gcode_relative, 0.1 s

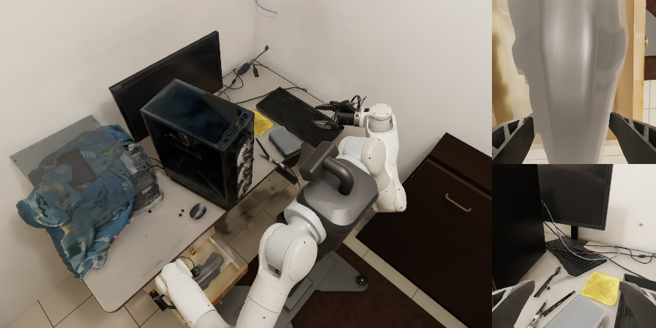R 259 -400 259, 90 37 -23, 38 -92 0, 82. L 257 433 -56, 0 -1 -100, -99 15 -1, 64. Camera -70 463 1194, 35 -43 -83, -77 -64 1

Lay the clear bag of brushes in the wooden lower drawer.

T2 G91 G1 X0.2 Y-4.1 Z-9.5 A0.4 B0.3 C-1.0 S22.8
